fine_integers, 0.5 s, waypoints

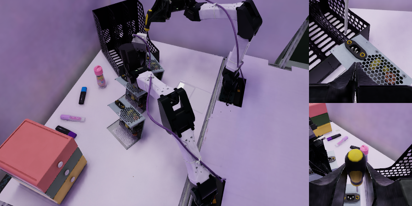R 435 -274 342, 68 72 9, 73 -69 -2, 26. L 431 -175 201, 10 -98 -19, -100 -10 -1, 0. Camera 84 595 942, 21 -57 -80, -94 -35 0
43544,-27390,34223,-16528,-6967,-17954,2572,43064,-17521,20081,14213,-13063,11861,0

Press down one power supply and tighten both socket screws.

43544,-27392,34223,-16532,-6962,-17959,0,42695,-17836,18811,14341,-13196,11435,6
